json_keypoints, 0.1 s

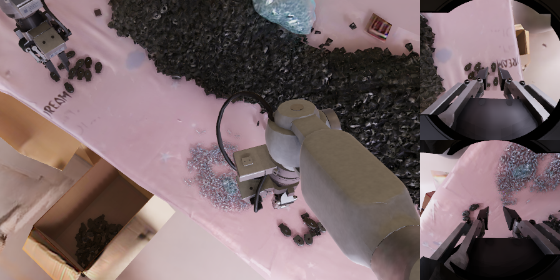R 501 -100 49, 1 0 -100, 66 75 0, 34. L 473 445 76, -6 -25 -97, -97 25 -1, 23. Camera 189 -161 953, 35 24 -91, 57 -82 0
{"right": {"points": [500.3, -99.4, 168.8, 483.3, -119.9, 48.8, 518.8, -79.9, 48.9]}, "left": {"points": [480.1, 475.0, 191.7, 452.2, 449.9, 75.7, 494.0, 439.2, 76.0]}}

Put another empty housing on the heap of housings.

{"right": {"points": [510.1, -166.0, 173.4, 493.7, -187.9, 53.3, 528.2, -144.7, 53.5]}, "left": {"points": [480.5, 474.9, 191.8, 452.3, 449.8, 75.9, 494.4, 439.1, 76.1]}}
